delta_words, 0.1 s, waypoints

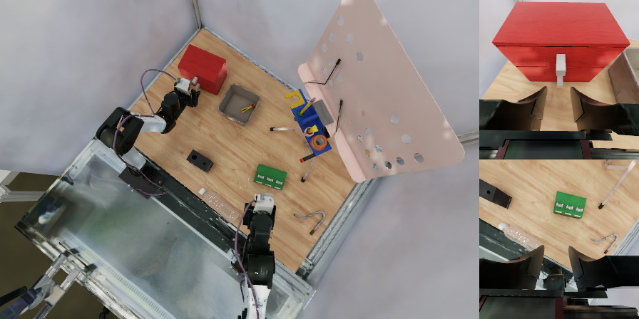R 80 860 -58, 9 75 66, 99 -4 -9, 53. L -209 1022 495, 41 27 87, 91 0 -42, 50. Camera 1087, 1 99 15, 100 -1 0

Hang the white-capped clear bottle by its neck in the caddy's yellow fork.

R left 17 down 14 away 8 tipnear 1 ccw 3 tipright 1 close 1 L left 2 down 4 near 10 tipnear 1 cw 1 tipleft 1 open 1
